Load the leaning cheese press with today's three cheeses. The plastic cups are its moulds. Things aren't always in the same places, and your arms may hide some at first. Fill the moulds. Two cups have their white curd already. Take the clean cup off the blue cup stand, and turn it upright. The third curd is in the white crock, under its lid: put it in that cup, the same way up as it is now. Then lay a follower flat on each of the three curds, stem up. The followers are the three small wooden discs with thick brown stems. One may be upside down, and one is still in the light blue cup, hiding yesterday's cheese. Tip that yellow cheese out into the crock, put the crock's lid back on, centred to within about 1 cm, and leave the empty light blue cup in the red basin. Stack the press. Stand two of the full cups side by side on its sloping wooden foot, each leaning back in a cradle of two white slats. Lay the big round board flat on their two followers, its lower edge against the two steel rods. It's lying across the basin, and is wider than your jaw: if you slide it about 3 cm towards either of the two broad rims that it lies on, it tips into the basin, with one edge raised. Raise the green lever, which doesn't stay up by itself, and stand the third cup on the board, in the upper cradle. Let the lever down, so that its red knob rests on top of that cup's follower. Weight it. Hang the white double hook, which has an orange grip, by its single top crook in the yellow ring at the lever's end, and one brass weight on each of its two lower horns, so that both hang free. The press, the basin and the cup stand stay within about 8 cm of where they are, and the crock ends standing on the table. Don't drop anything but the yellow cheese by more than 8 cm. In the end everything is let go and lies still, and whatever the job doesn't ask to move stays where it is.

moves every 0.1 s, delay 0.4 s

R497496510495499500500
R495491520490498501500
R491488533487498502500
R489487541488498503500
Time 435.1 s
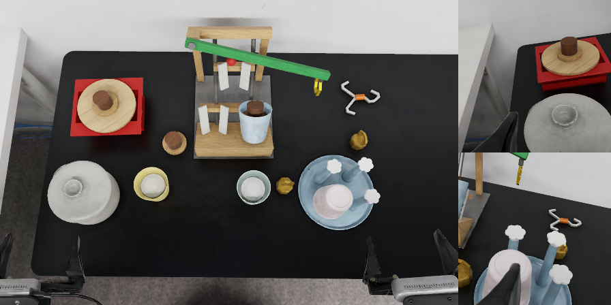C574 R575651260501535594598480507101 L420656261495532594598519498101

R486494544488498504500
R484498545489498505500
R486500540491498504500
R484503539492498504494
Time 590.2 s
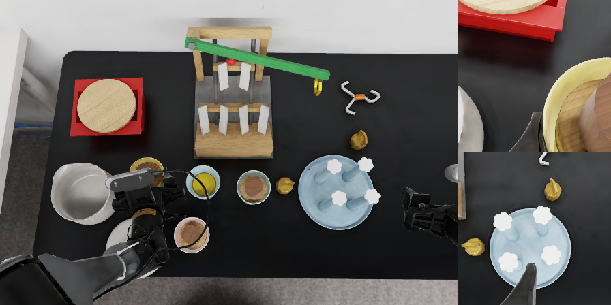C574 R582635273506583555599501489082 L456690295486565574598499520072

L526485525496513492490
L528486528494512493490
L528488530493511494490
L528489531493512494490
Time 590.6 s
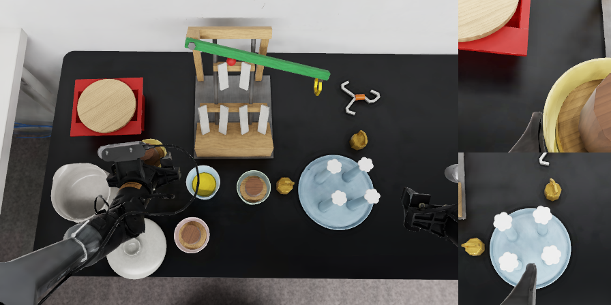C574 R582635273506583555599501489082 L458684303506573568599488505072

L519492520495509497490
L511494510498506498490
L505495503500503500490
L503495502
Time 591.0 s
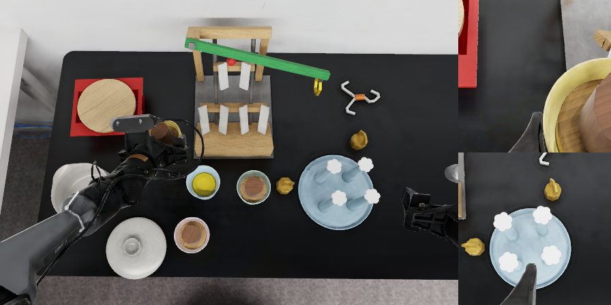C574 R582635273506583555599501489082 L468681313522576561597477494072

L503494503
L503493503
L503493503
L503493503
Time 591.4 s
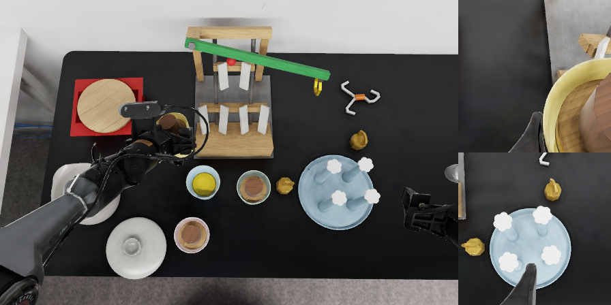C574 R582635273506583555599501489082 L471681316527578556596475490072

L503493503
L503493503
L503493503
L503493502
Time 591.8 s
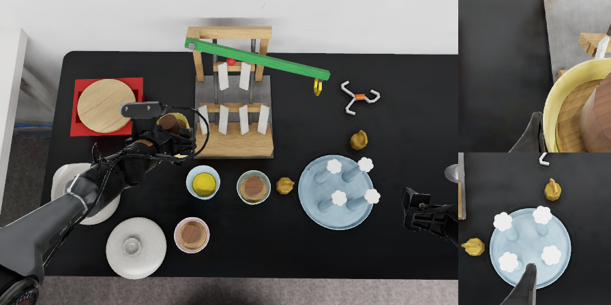C574 R582635273506583555599501489082 L471681316527578556596476489072

L503493503
L503493503
L503493503
L504493503
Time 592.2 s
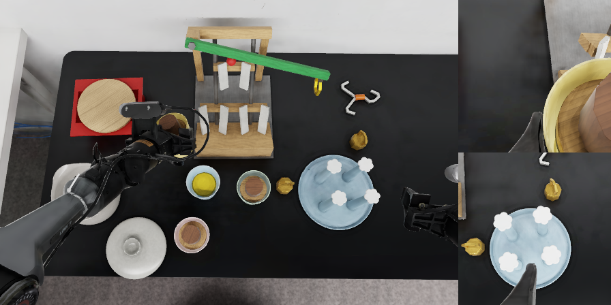C574 R582635273506583555599501489082 L471681316527578556596476489072

L503493503
L503493503
L503493503
L503493503
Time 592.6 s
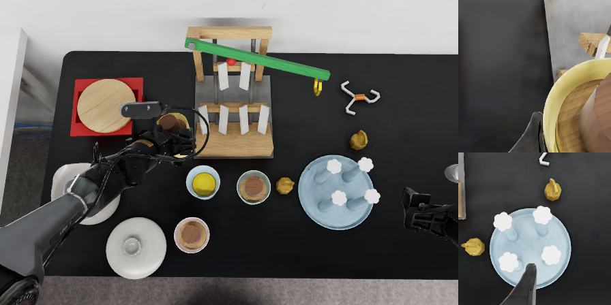C574 R582635273506583555599501489082 L471681316527578556596476489072

L504493503
L503493503
L503493503
L504493503
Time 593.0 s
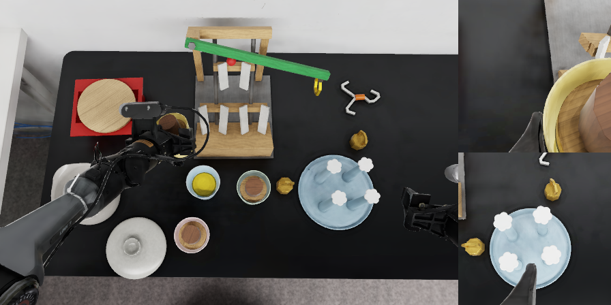C574 R582635273506583555599501489082 L471681316526578556596476489072

L504493503
L503493503
L512488512497503499490
L521483522493506499490
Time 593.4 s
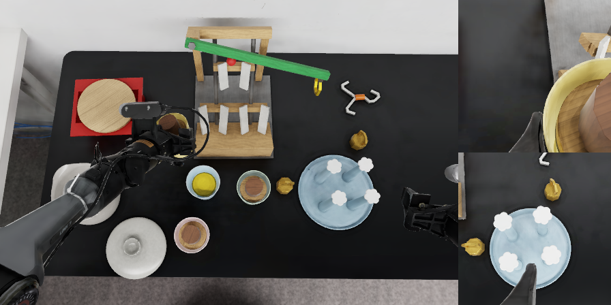C574 R582635273506583555599501489082 L471681316526578556596476489072

L526482529489507503490
L525485530487507507490
L516490519490504506490
L517496511490502508490
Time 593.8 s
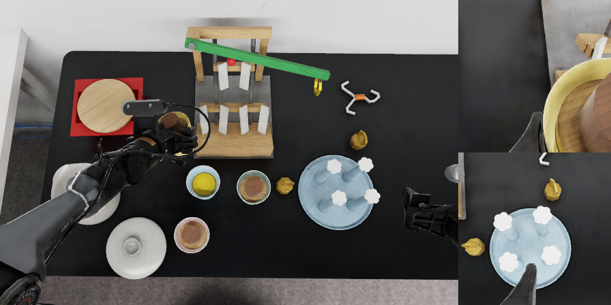C574 R582635273506583555599501489082 L473681318528579554596474488072

L520500507491502509490
L524500507491502509490
L517497504495502506490
L514496501496501505490
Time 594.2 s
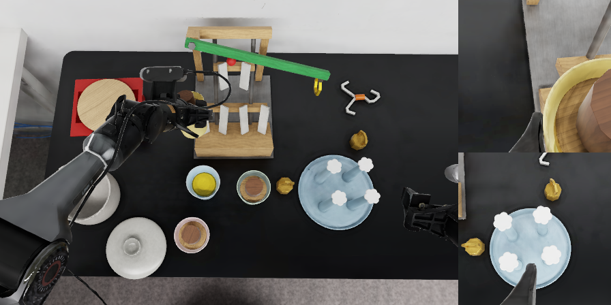C574 R582635273506583555599501489082 L479678327527586543596477485072

L513496500497500504490
L515495500497500504490
L514495499497500504490
L513495498497501503490
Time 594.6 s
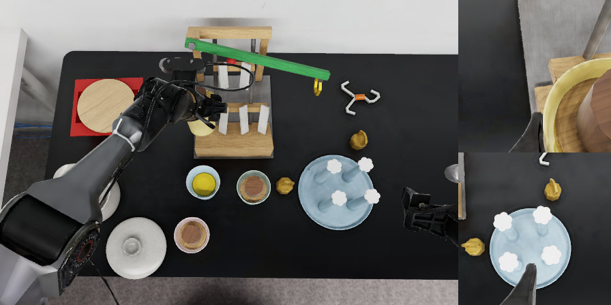C574 R582635273506583555599501489082 L484681329518593533598486486072

L512494498497501503490
L512494498498501503490
L511493498498500503490
L508493498
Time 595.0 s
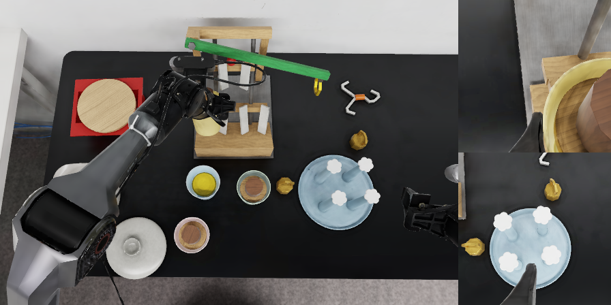C574 R582635273506583555599501489082 L487682330514594530599489487072

L506492498
L504491499
L504490499
L504490499
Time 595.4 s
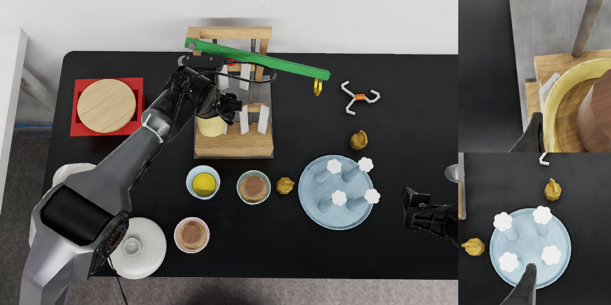C574 R582635273506583555599501489082 L490683330510596526599493488072

L504490499
L504490499
L504490499
L503491499
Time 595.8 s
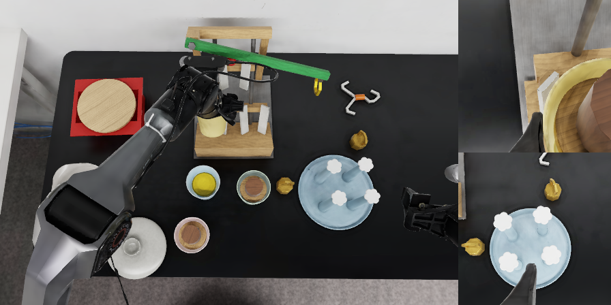C574 R582635273506583555599501489082 L490684329509596525599494488072

L502493499
L502494500
L502494500
L502493500
L501494500
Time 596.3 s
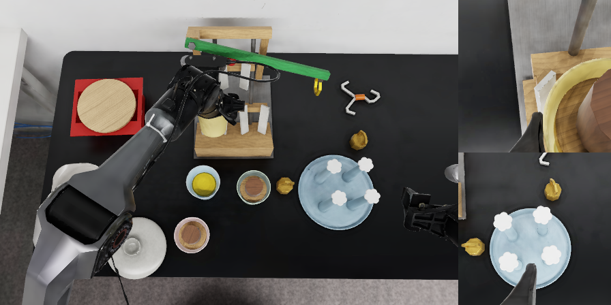C574 R582635273506583555599501489082 L491683329509596525599494488072

L501494500
L502494500
L502494500
L502494500
L501494500
L501494500
L501494500
L502494500
L501494500
L501494500
L501495500
L500497499
L499501498500500501490
L498503497
L498502498
L499501498
hold
L501497501
L501497501
L501497501
